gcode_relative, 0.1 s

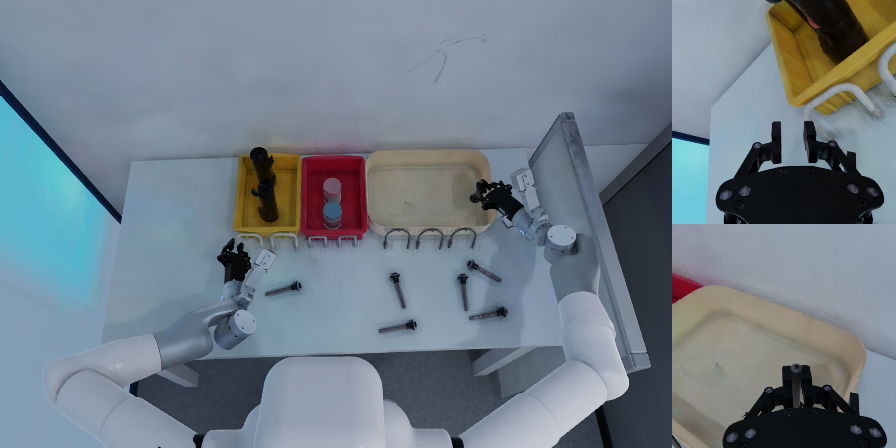R 653 -386 158, 80 50 -33, 54 -84 4, 8. L 496 250 107, 93 14 -34, -15 -71 -69, 20. Camera 10 -15 1262, 43 1 -90, 1 -100 0

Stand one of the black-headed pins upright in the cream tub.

T1 G91 G1 X-0.5 Y0.1 Z-12.9 A0.2 B0.0 C-0.4 S0.0
T2 G91 G1 X0.0 Y0.0 Z0.0 A0.0 B0.0 C0.0 S20.0
